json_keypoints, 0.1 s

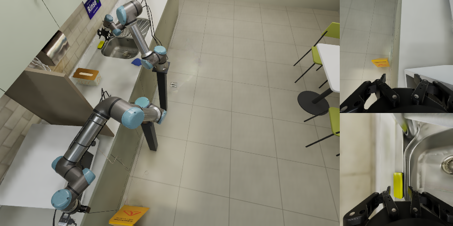R 714 -497 82, 53 1 -85, -85 -1 -53, 58. L 159 1064 189, 15 19 -97, 98 6 17, 88. Camera -353 928 1293, 10 -47 -87, -98 -21 0
{"right": {"points": [650.8, -498.3, 183.7, 747.5, -496.8, 102.7, 681.1, -497.7, 61.2]}, "left": {"points": [140.6, 1040.9, 305.0, 211.7, 1067.1, 197.5, 105.9, 1060.5, 179.7]}}

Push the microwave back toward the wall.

{"right": {"points": [650.8, -498.2, 183.6, 747.5, -496.9, 102.5, 681.2, -497.7, 61.1]}, "left": {"points": [139.5, 1040.8, 296.0, 210.7, 1066.8, 188.6, 104.8, 1060.2, 170.7]}}
